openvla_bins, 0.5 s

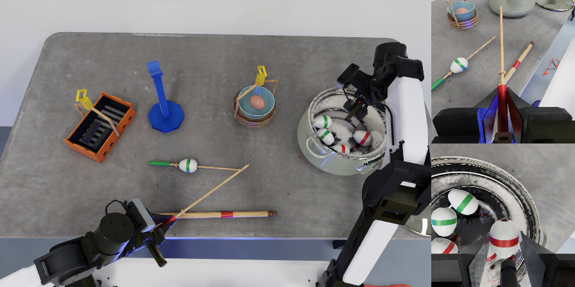R 401 -109 847, 9 16 98, 69 -72 5, 41. L -109 184 712, 63 -14 77, 59 72 -36, 13. Camera 852, 2 -45 -89

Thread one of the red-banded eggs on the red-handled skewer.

82 137 93 116 100 69 0 128 128 128 128 128 128 0
